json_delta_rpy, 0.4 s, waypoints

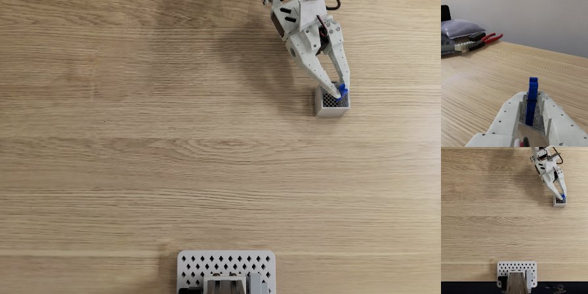R 265 155 57, 87 49 -5, 49 -87 -1, 8. Camera 463 3 648, -18 -2 -98, -4 100 -1

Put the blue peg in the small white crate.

{"arm": {"position": {"x": -0.9, "y": -0.1, "z": -0.2}, "rotation": {"roll": 0.2, "pitch": -0.4, "yaw": 0.0}, "grip": 0.17}}
